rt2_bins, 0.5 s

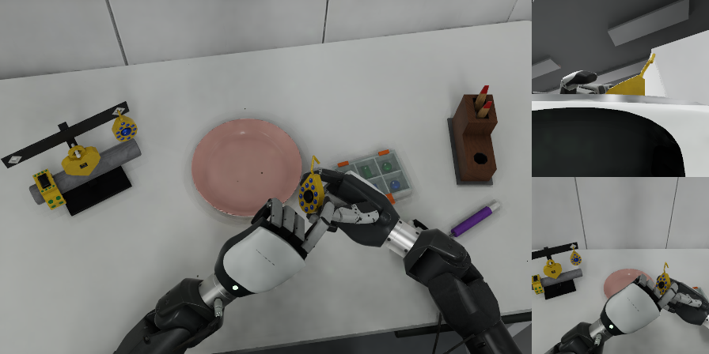R 402 -69 212, -11 56 82, 93 35 -11, 41, tips -61 121 175, -55 185 167, -41 122 106, -58 127 97, -85 124 93. L 377 -54 218, 78 -55 -29, -16 -63 76, 62, tips -4 111 189, -5 194 181, 5 124 115, 23 129 113, 45 130 116. Camera -3 63 1093, 45 -7 -89, -14 -99 0

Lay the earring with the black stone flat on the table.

0 128 128 128 128 128 128 194 128 128 128 128 128 128 128 128 128 128 128 128 128 128 128 138 125 125 127 129 130 71 128 128 128 128 128 128 128 128 128 128 128 128 128 128 128
